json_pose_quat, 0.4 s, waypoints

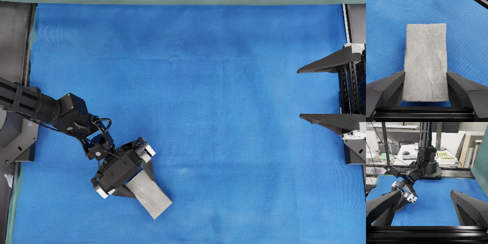R -2 -184 303, -2 100 -1, 100 2 4, 69. L -150 111 24, -56 -52 -65, -68 73 0, 46. Camera -164 16 811, 21 0 -98, 1 -100 0
{"right": {"position": [-0.002, -0.184, 0.303], "rotation": [0.492, -0.485, -0.517, -0.505], "gripper": 0.069}, "left": {"position": [-0.150, 0.111, 0.024], "rotation": [0.390, 0.331, -0.846, 0.152], "gripper": 0.046}}

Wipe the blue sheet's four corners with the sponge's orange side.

{"left": {"position": [-0.123, 0.124, 0.048], "rotation": [0.382, 0.369, -0.831, 0.168], "gripper": 0.035}}
